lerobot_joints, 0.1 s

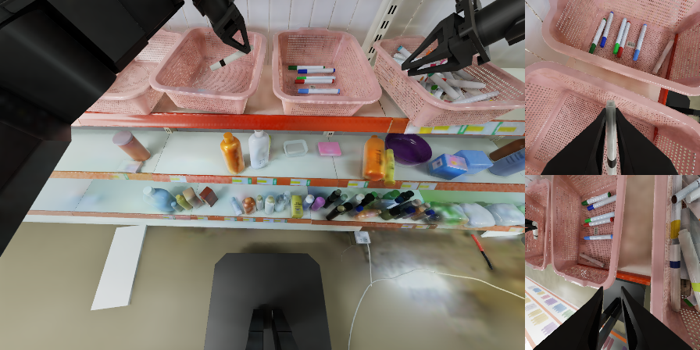R joints -66 59 50 -101 -102 -37 73, 592 -287 146, 34 47 -82, 7 -88 -47, 25. L joints 81 -18 -65 42 80 -50 -70, 738 75 121, 16 -55 -82, -95 -31 3, 13. Torso joints 40. Base. Camera 218 26 338, 50 0 -87, 1 -100 0
{"right_j1.pos": -65.9, "right_j2.pos": 59.5, "right_j3.pos": 50.1, "right_j4.pos": -101.3, "right_j5.pos": -102.0, "right_j6.pos": -36.6, "right_j7.pos": 73.3, "right_grip.pos": 25, "left_j1.pos": 81.0, "left_j2.pos": -18.1, "left_j3.pos": -65.4, "left_j4.pos": 42.4, "left_j5.pos": 79.9, "left_j6.pos": -50.0, "left_j7.pos": -69.7, "left_grip.pos": 13, "t1.pos": 40.0, "forward.pos": 0.0, "left.pos": 0.0, "turn_left.pos": 0.0}

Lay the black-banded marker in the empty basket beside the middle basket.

{"right_j1.pos": -67.1, "right_j2.pos": 60.5, "right_j3.pos": 52.4, "right_j4.pos": -97.3, "right_j5.pos": -99.0, "right_j6.pos": -30.2, "right_j7.pos": 77.6, "right_grip.pos": 25, "left_j1.pos": 81.8, "left_j2.pos": -18.1, "left_j3.pos": -67.1, "left_j4.pos": 39.7, "left_j5.pos": 69.6, "left_j6.pos": -56.9, "left_j7.pos": -62.0, "left_grip.pos": 0, "t1.pos": 40.0, "forward.pos": 0.0, "left.pos": 0.0, "turn_left.pos": 0.0}
